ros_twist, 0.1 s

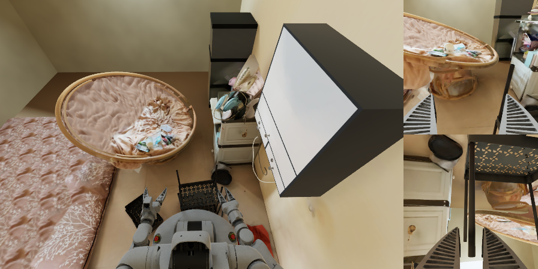R 400 -181 521, 91 25 -34, -26 96 0, 42. L 402 253 551, 92 0 -39, 0 -100 0, 119. Camera -63 -28 1652, 65 -1 -76, -1 -100 1

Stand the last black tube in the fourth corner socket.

right_twist: {linear: {x: -0.040, y: -0.005, z: -0.001}, angular: {x: 0.05, y: 0.02, z: 0.01}}
right_gripper: {position: 0.053}
left_twist: {linear: {x: 0.000, y: 0.000, z: 0.000}, angular: {x: 0.00, y: 0.00, z: 0.00}}
left_gripper: {position: 0.119}
